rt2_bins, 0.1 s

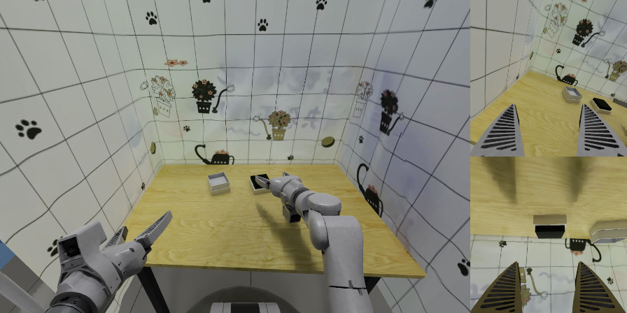R 486 -112 133, 92 19 -36, -20 98 0, 106. L 218 265 184, 94 2 -34, 13 -94 31, 118. Base. Camera -122 26 596, 86 0 -52, 0 -100 -1

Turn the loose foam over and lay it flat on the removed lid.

0 128 129 129 128 128 128 25 128 128 128 128 128 128 3 128 128 128
